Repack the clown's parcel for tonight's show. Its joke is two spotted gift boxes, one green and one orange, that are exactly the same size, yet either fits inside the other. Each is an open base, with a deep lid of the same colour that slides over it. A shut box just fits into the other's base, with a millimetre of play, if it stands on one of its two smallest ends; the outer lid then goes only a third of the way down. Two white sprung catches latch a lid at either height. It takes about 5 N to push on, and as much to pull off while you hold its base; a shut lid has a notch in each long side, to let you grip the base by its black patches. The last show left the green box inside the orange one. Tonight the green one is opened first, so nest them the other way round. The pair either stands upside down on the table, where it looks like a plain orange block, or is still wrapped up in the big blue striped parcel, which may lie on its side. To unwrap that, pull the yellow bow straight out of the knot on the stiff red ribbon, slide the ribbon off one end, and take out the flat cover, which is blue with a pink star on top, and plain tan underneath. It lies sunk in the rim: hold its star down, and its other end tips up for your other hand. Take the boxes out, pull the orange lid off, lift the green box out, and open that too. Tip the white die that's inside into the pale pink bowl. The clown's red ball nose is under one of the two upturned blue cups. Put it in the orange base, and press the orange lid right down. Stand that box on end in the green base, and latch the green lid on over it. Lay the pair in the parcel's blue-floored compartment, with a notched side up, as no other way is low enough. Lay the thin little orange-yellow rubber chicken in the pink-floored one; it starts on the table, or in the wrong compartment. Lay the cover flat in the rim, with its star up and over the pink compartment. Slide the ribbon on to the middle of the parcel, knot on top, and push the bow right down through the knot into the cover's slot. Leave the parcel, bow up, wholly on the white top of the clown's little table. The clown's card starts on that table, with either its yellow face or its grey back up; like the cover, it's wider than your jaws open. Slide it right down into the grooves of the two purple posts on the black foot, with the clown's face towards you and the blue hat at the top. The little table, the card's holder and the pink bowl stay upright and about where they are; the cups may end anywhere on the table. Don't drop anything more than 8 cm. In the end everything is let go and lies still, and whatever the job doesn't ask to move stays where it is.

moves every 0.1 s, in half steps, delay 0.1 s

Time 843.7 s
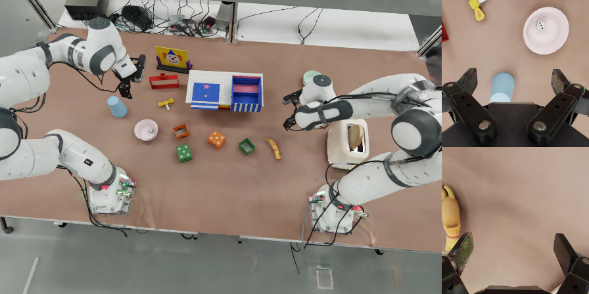C566 R598774398499600499588501548085e635626323 L407733420499600500494500400085e361628316

R448498454502514498500
R446498452502516498500
R435500443502518500500
R449498456502514500500
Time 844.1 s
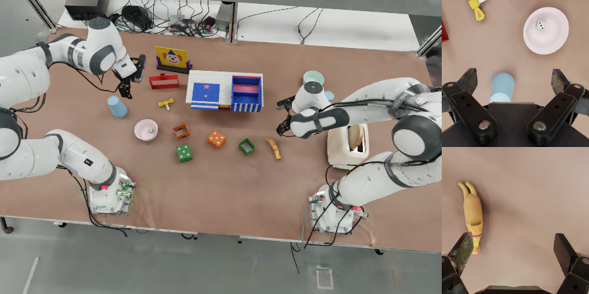C566 R590775391500600499590500543085e633626322 L407733420499600500494500400085e361628316

R451504458502514500500
R455506461502514500500
R455510461502516500500
R455512463502514500500
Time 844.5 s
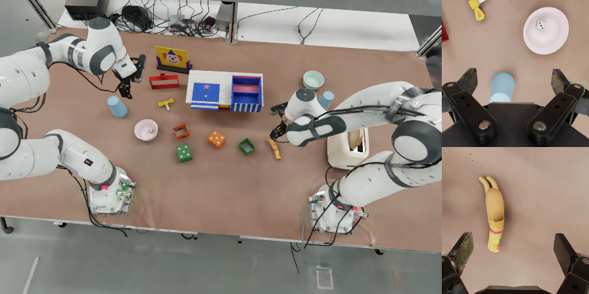C566 R583776384501600499592500539085e632626321 L407733420499600500494500400085e361628316

R468520474500512500500
R479528488500508500500
R486532495498508500500
R488534499498506500500
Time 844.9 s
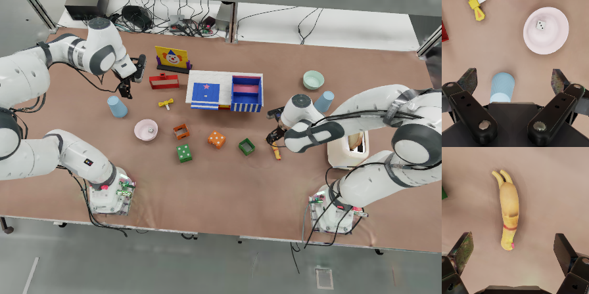C566 R579778380500600500593500536085e630626321 L407733420499600500494500400085e361628316

R488534499498506500500
R488534499498506500500
R488532499498506500500
R488530499498506498500
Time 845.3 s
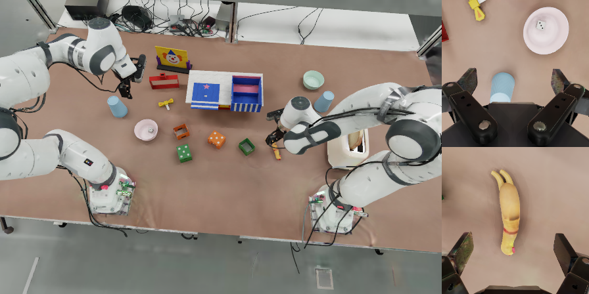C566 R579781380500600500593500536085e628626324 L407733420499600500494500400085e361628316

R488524499498506498500
R488518501498506498500
R486512503
R486508503
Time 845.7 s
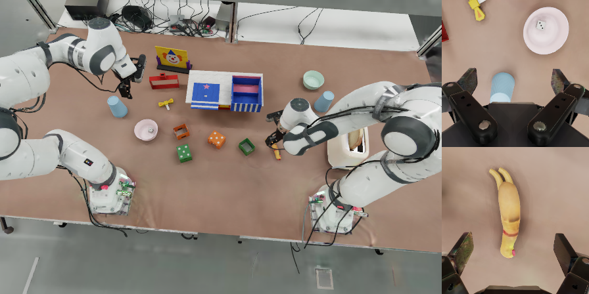C566 R580783379500600500593500536085e627627326 L407733420499600500494500400085e361628316

R486508505
R486508505
R486508505
R486508505
R486508505
R486508505
R488508505
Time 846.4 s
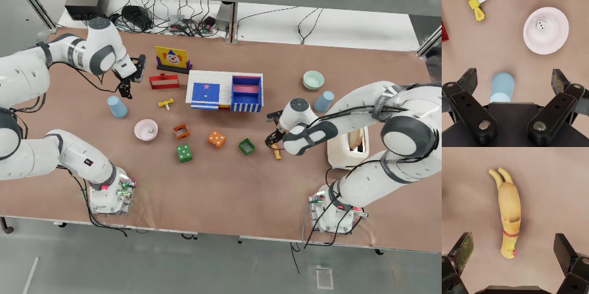C566 R579783379500600500594500534085e626627326 L407733420499600500494500400085e361628316

R492506503
R496504502
hold
hold
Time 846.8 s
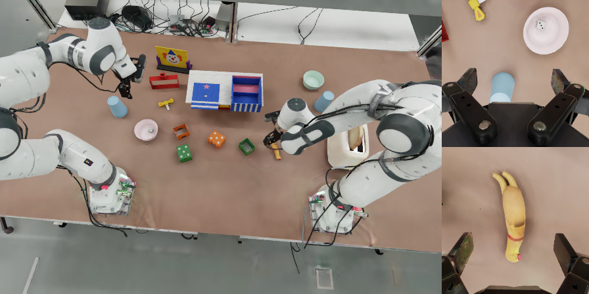C566 R577785380500600499594500533085e625628328 L407733420499600500494500400085e361628316

R504496500
R504494500
R504494500
R504494500
R504494500
R504494500
R504494500
R504494500
R504494500
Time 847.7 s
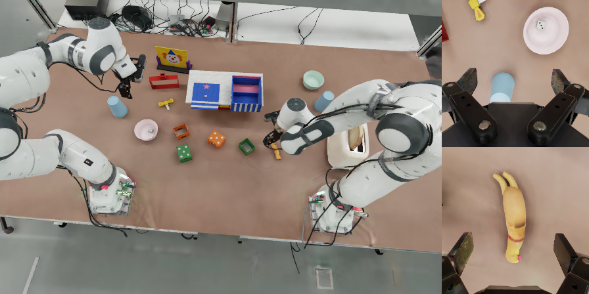C566 R577785380501600499594500533085e624628329 L407733420499600500494500400085e361628316

R504494500
R504494500502500500475
R504494500502500502475
R504494500502500502476
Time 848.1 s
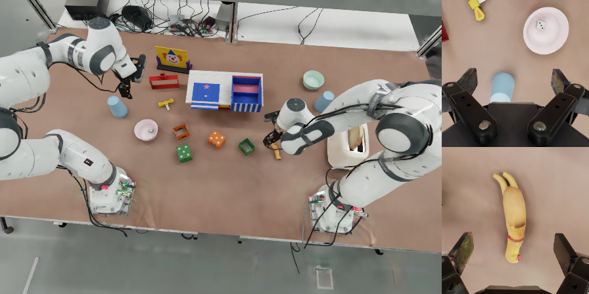C566 R577785380501600499594500534077e624628329 L407733420499600500494500400085e361628316

R504496500502500502491
R506496498
R506496498
R508496497
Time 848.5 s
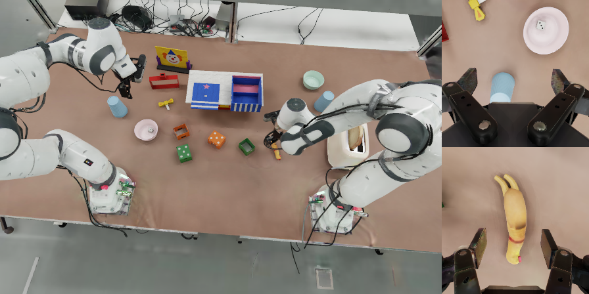C566 R577785380500600500594500534060e624628329 L407733420499600500494500400085e361628316

R508496495
R508496495
R508496495
R508496495
R508510495
R508524495
R508532497
R506540500
R504544502
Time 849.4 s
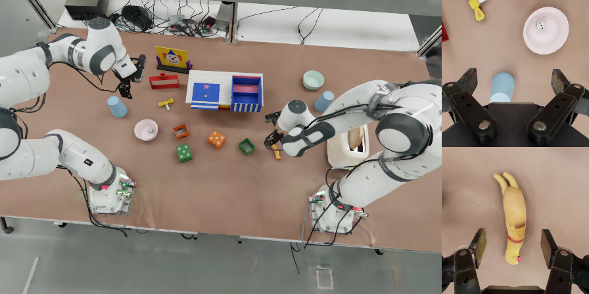C566 R577786380499600501594500534060e624628329 L407733420499600500494500400085e361628316

R502540504
R502540504
R500538506
R500538506
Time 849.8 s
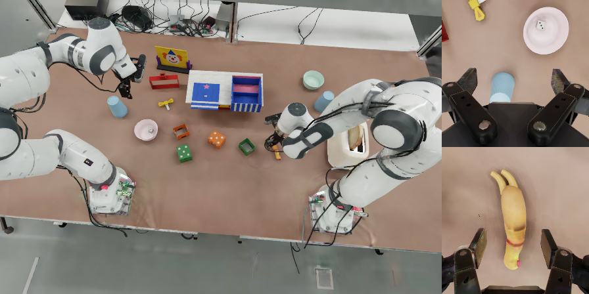C566 R578789379499600501594500534060e622629332 L407733420499600500494500400085e361628316

R500538506496500498500
R498536506
R499532508
R497526510
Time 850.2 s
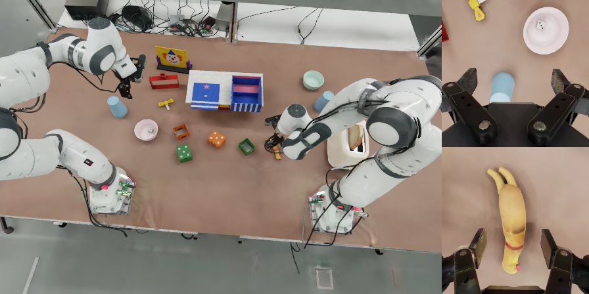C566 R578791378499600501594500534060e621630334 L407733420499600500494500400085e361628316

R495522512
R495520512
R497520512
R497520512
R497520510
R497520510
R497520510
R497520510
R497520510
R497518510
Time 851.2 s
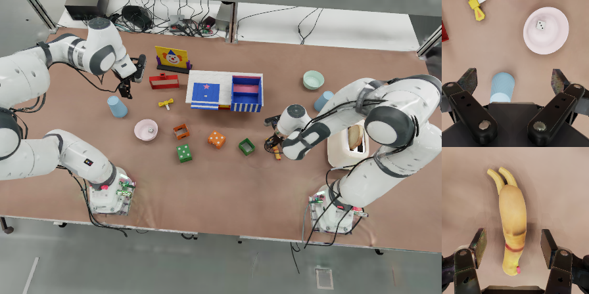C566 R578792379500600500594500534060e620630335 L407733420499600500494500400085e361628316

R499516510
R498510506
R500504504
hold
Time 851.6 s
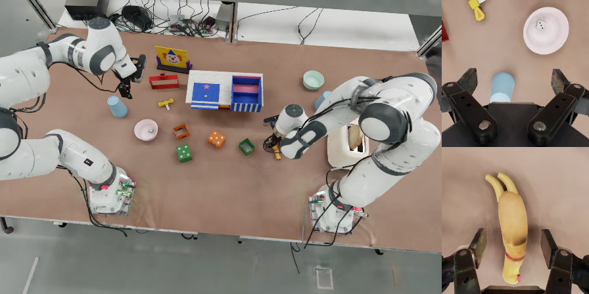C566 R578794380500600499594500533060e618632338 L407733420499600500494500400085e361628316

R502498502
R502496502
R502496502
R502496502
R502496502
R502496502
R502496502
R502498502
R504498500
R502498500502498500460
R502498500502498500460
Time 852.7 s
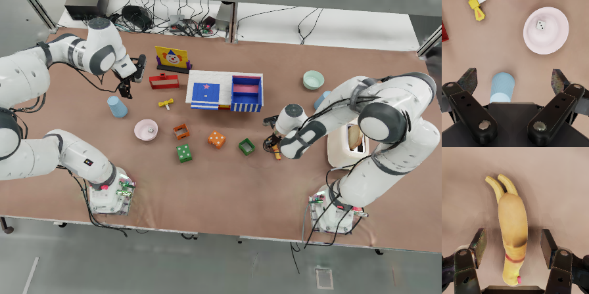C566 R578795380500600499594500534060e618632338 L407733420499600500494500400085e361628316

R502498500500498500460
R502498496500500500460
R500498496500500500472
R500498496500500500482
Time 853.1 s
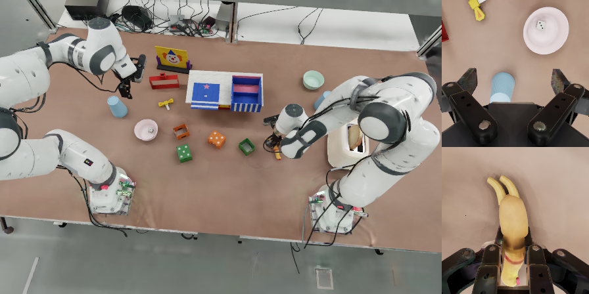C566 R578795380500600500594500534018e618632338 L407733420499600500494500400085e361628316

R500498496500500500484
R500498496500500500484
R500498496500500500484
R500498496
R500498496
R500498496
R500498496
R500498496
R500498496
R500498496
R500498496
R500498496
R502498496
R502498498
R502498498
R502498498
R502498498
R502498498
R504498498
R504498498
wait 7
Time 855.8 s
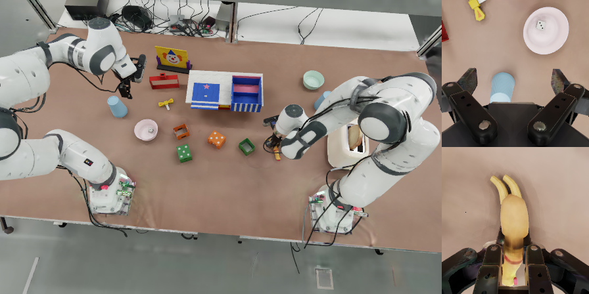C566 R578795380500600500594500535016e618632338 L407733420499600500494500400085e361628316

hold
hold
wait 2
R498460502
R496420504
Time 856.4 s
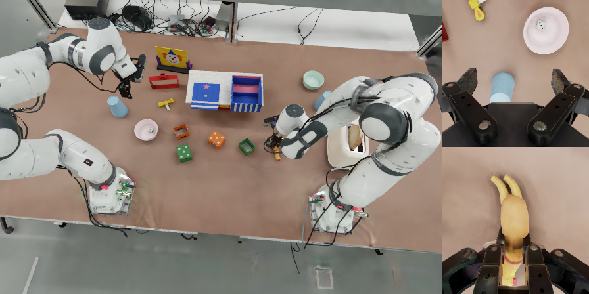C566 R578794380500600500594500535016e619631336 L407733420499600500494500400085e361628316

R491380515500512502490
R484350525502520504490
R479338542504532506490
R474338552505542508490
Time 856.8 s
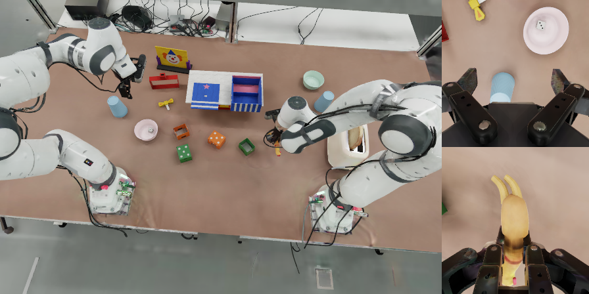C566 R577780382499600500596501527016e627627325 L407733420499600500494500400085e361628316

R468344559505548508490
R465352563503550508490
R463362567501552508490
R461370569501554508490
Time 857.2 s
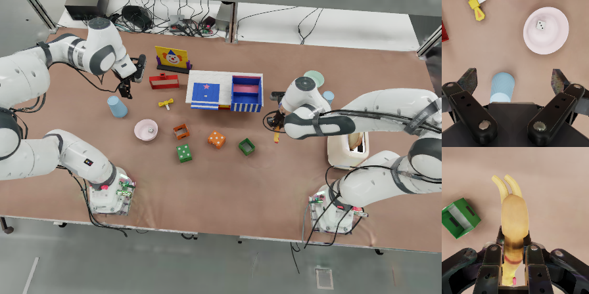C566 R573756390495600505600505503016e638625310 L407733420499600500494500400085e361628316

R459384571501554508490
R459394571499554508490
R457410571499554508490
R457418573497554508490
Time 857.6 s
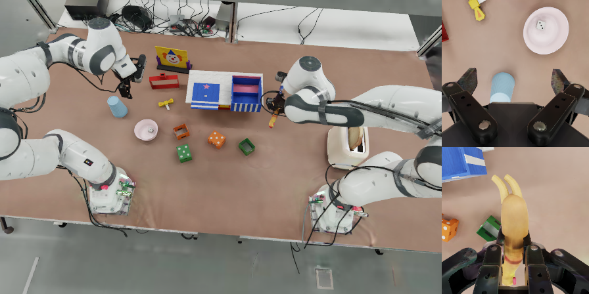C566 R568738399491599509596511476016e640625306 L407733420499600500494500400085e361628316

R458430575497554510490
R456440576495554510490
R454452580495554510490
R450462582493554511490
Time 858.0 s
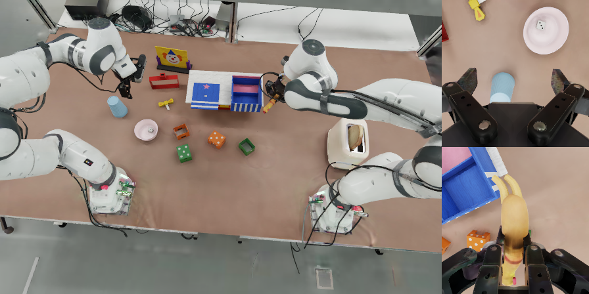C566 R564726407488598513585517450016e639625306 L407733420499600500494500400085e361628316

R446472584491554513490
R446478586491554513490
R447486588491554515490
R447492588491554515490
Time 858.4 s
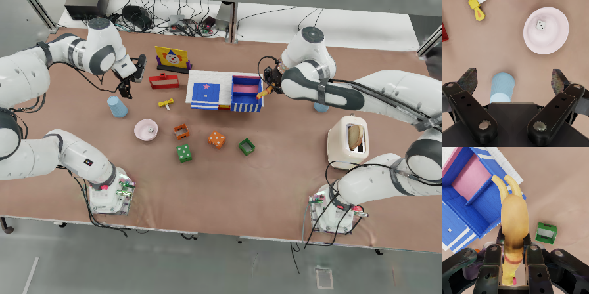C566 R559719416484597517566523429016e636625310 L407733420499600500494500400085e361628316

R447502590491552515490
R445510592491552517490
R445524594491552517490
R445534596491552519490
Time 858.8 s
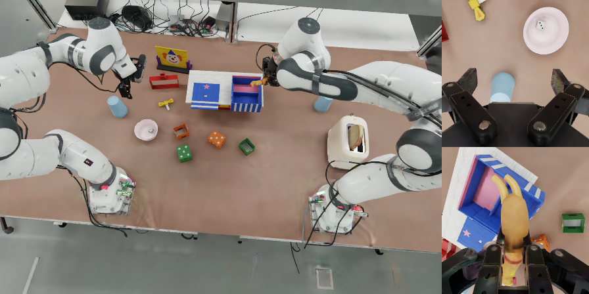C566 R554716424482596519543525413016e633625316 L407733420499600500494500400085e361628316

R445548596491552519490
R445556596491552519490
R445568596491552519490
R447574596491552519490
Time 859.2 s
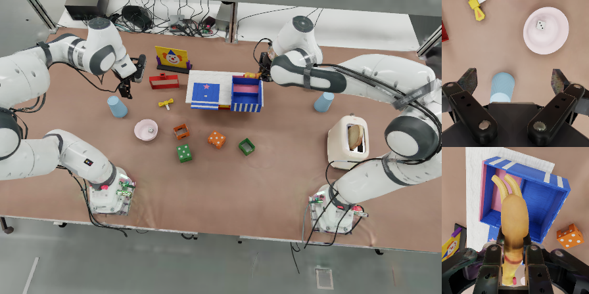C566 R548720434478595522515525404016e629627325 L407733420499600500494500400085e361628316

R451580592491548517490
R458580585493540515490
R464574577495534512490
R473558564497524508490
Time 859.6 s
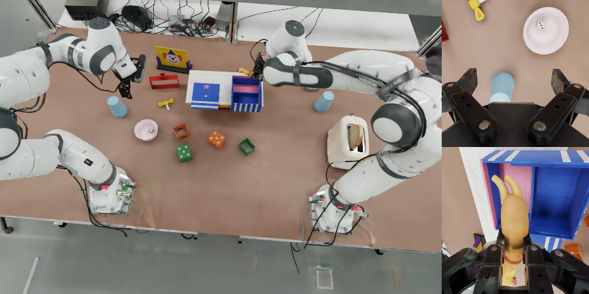C566 R543729442475594524490522403016e624629334 L407733420499600500494500400085e361628316

R482554552496514504490
R487548541498508500490
R491548537
R491546535
